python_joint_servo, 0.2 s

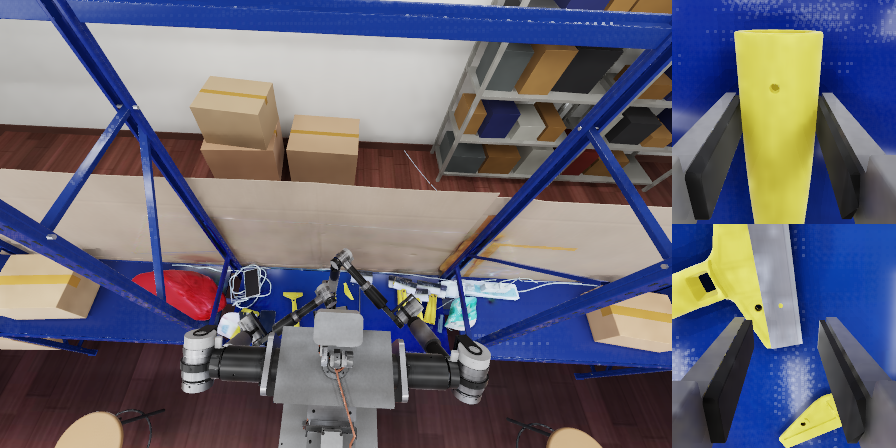R joints 138 -103 -133 -64 29 109 -33, 391 17 54, -8 3 -100, 99 -15 -8, 26. L joints 58 96 141 90 -26 -114 -71, 239 16 25, -5 -1 -100, -20 98 0, 27. Camera -87 15 1464, 53 0 -85, 4 -100 2
right.servo_j([2.415, -1.804, -2.322, -1.122, 0.511, 1.908, -0.572])
right.gripper.move(0.026)
left.servo_j([1.017, 1.681, 2.468, 1.569, -0.453, -1.994, -1.239])
left.gripper.move(0.027)

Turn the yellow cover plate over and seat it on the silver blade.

right.servo_j([2.361, -1.793, -2.249, -1.176, 0.415, 1.922, -0.395])
right.gripper.move(0.025)
left.servo_j([1.014, 1.683, 2.464, 1.566, -0.454, -1.997, -1.239])
left.gripper.move(0.021)
